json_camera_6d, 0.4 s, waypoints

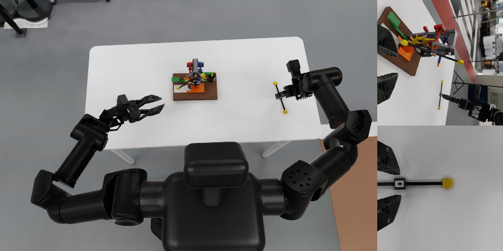R 480 -150 1328, -3 7 100, 98 -20 4, 33. L -122 -104 1152, 84 -33 44, 47 84 -27, 27. Camera 1250, -1 -30 -95
{"right": {"position": [0.480, -0.150, 1.328], "rotation": [-0.202, -0.978, 0.060, 0.979, -0.199, 0.040], "gripper": 0.033}, "left": {"position": [-0.122, -0.104, 1.152], "rotation": [0.283, -0.438, -0.853, 0.472, 0.838, -0.274], "gripper": 0.027}}

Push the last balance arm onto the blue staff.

{"right": {"position": [0.478, -0.150, 1.338], "rotation": [-0.205, -0.977, 0.063, 0.979, -0.202, 0.039], "gripper": 0.033}, "left": {"position": [-0.122, -0.104, 1.152], "rotation": [0.283, -0.439, -0.853, 0.472, 0.838, -0.275], "gripper": 0.028}}
